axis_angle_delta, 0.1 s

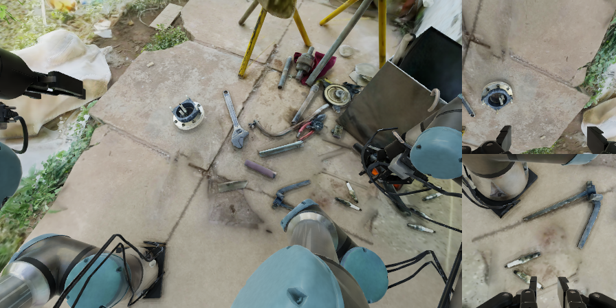R 252 -408 193, -9 10 -99, 74 67 0, 28. L 371 365 408, 44 0 -90, 1 100 0, 88. Camera 60 21 782, 41 -4 -91, -2 -100 3

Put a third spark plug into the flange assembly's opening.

right position: -5.2 -10.3 -1.0; rotation: 0.33 0.22 -0.92 18.5; gripper: 2.8
